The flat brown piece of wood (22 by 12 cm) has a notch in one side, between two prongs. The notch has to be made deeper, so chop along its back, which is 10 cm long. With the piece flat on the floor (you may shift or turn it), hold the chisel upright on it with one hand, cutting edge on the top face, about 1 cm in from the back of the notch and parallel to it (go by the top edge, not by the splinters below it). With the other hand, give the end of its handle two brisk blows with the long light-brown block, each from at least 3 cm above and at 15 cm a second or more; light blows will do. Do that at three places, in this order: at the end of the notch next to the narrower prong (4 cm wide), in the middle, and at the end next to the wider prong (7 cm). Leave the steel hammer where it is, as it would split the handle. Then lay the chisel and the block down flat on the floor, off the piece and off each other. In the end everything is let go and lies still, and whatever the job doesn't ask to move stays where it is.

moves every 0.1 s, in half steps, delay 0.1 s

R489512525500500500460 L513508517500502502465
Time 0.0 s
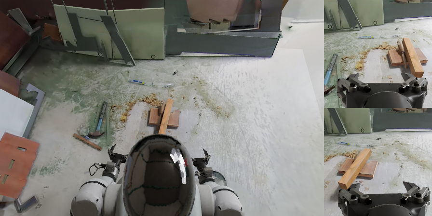C566 R555816327489555583599504510097e575744180 L452817332517557580598502478096e420742189

R477526551500500500460 L526516535500504506465
R468540588500500500470 L541524554501514518475
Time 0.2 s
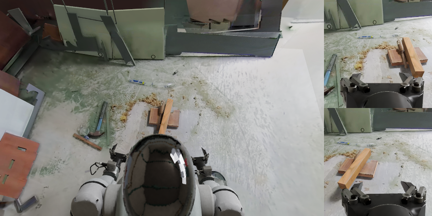C566 R554818332489555583599503510068e574749184 L454818336517557580597504477069e419745192

R466552610500500500489e511594606 L549530562501522526493e462562584
R462552622e514590621 L547526564504526532500e451554593
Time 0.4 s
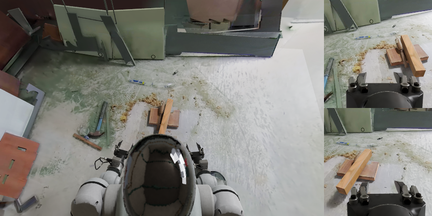C566 R551822343490555583600504509058e574758194 L459821342517559579594514469063e417751200

R456558616 L543526554502530538500
R448558611490506501500 L538524546502532538500
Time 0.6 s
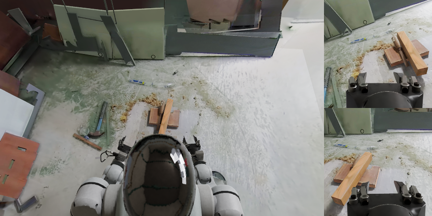C566 R548826352490555583599503510058e574765203 L462823346517560578590523462063e413755207

R439558607482512503500e449566633 L536518546502534536500
R417552598476518505500e429554640 L536522542502534536500
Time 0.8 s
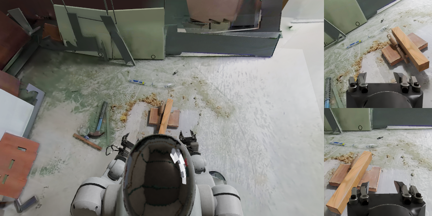C566 R544832364493559580600503506058e570772216 L466825351518562577581536453063e409759216

R412554589470522502500 L536518546502534538500e478526589
R392554576470524502500 L536522542502534538500e484522589
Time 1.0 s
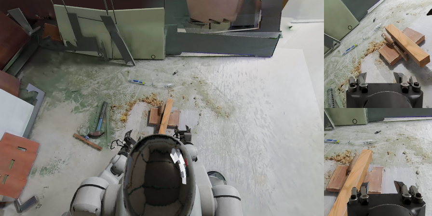C566 R538838373499566575600503498058e563777230 L469827356518564575568546444063e406761225

R385556568470526504500e463506678 L536518546502534536500
R402556545472520499500e505492670 L528520537502528530500
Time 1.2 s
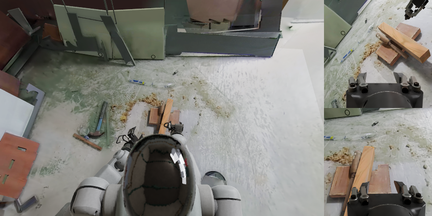C566 R527843381505574567599505487058e554779246 L473829360519566573554555437063e404763234

R434552533476516493500 L522514533503522522500e501510554
R465546516484510493500 L515514515501516514500e511510523
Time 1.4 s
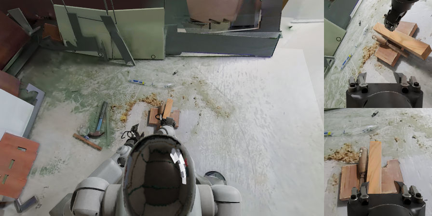C566 R517849386511581557597503477058e554777265 L476831365519567572539562432063e403764243

R482534509494504496500e505486556 L511508511500510508500
R496522498 L506504506500504504500
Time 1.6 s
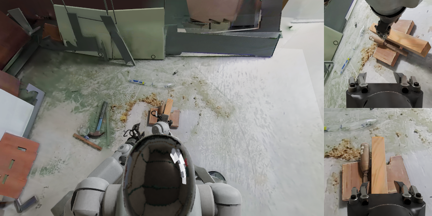C566 R515852388513583555597502475058e554776271 L477832366519568571535563431063e403765244

R504508500 Le508504500
hold
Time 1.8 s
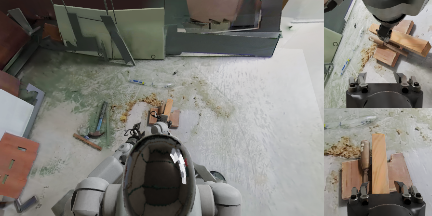C566 R515853387513583555597501475058e555776273 L477831366519568571534563431063e404765245

hold
hold
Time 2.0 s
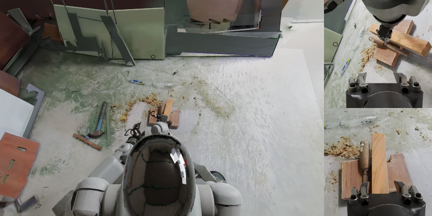C566 R515853388514583555597501475058e555776273 L477831366519567571534563431063e404766245

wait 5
R502524508
R503548516
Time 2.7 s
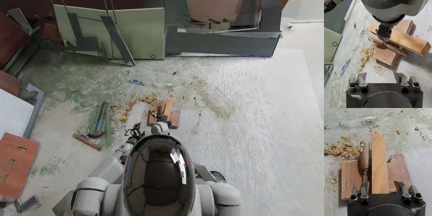C566 R515854389513582555597501475058e555775274 L477832366519568571534563431063e404766245

R507564516
R505566516e506482548
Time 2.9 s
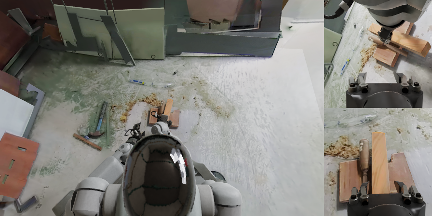C566 R515860391513582555597501474058e555774277 L477832366519568571534563431063e404766245

R505554512e506484544
R508540508
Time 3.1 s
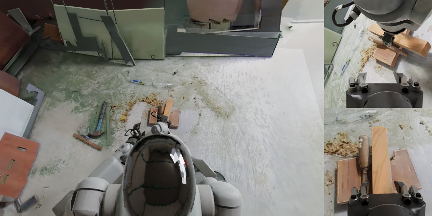C566 R516866392513582555597501474058e555773281 L477832366519568571534563431063e404766245

R506528502
R500516502
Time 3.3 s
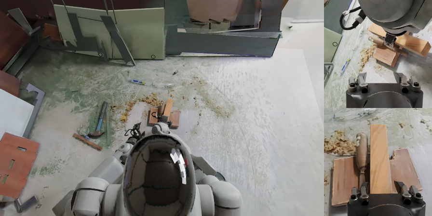C566 R517869392514583555597500474058e555772283 L477832366519568571534563431063e404766245

R496504502
hold
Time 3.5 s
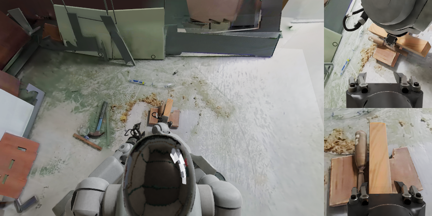C566 R517870393514583555597500475058e555771284 L477832366519568571534563431063e404766245

Re506498506
Re506498506
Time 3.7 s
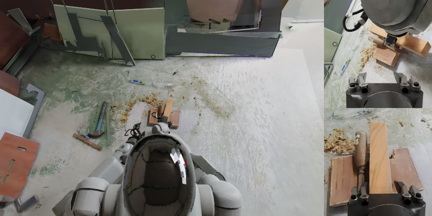C566 R516870393514583555597501474058e555771284 L477832366519568571534563431063e404766245

hold
hold
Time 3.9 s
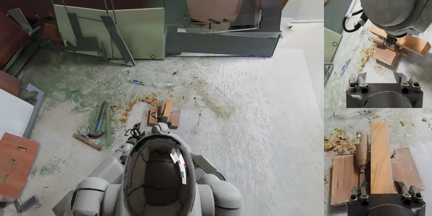C566 R516869393514582555597500475058e555771285 L477832366519568571534563431063e404766245

hold
hold
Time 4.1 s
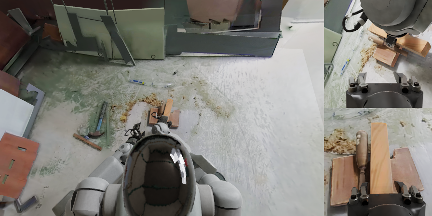C566 R516869393514583555597501475058e555771285 L477832366519568571534563431063e404766245

hold
hold
hold
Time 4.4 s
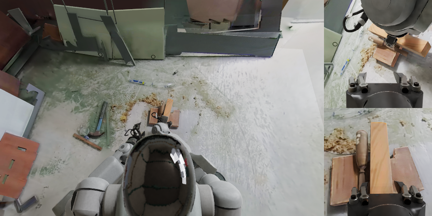C566 R516870393514583555597501475058e555771285 L477832366519568571534563431063e404766245

hold
R500500502500500500460
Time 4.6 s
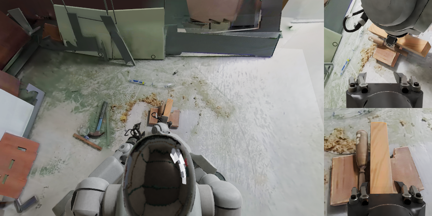C566 R516870393514583555597501475058e555771285 L477832366519568571534563431063e404766245

R500500502500500500460
R502500500500500500460
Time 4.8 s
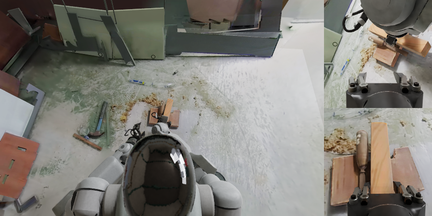C566 R516870393513583555597501475044e555771285 L477832366519568571534563431063e404766245

R502500500500500498460
R502500500500500498460
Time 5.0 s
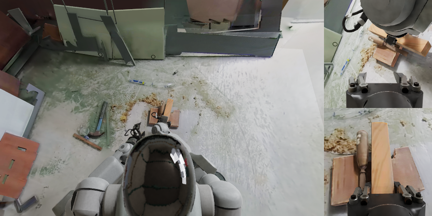C566 R516869393514583555597501475044e555771285 L477832366519568571534563431063e404766245

R502502500500500500460
R506470502 L515510519500506508500
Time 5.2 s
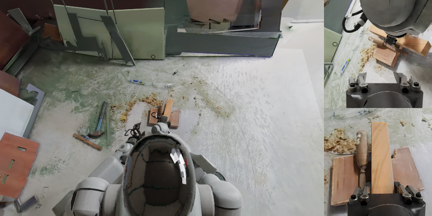C566 R516869393514583555597500475044e556771285 L477832366519568571534563431063e404766245

R510436501 L530522541501514514500
R519392515496482498490 L541522556501530528500
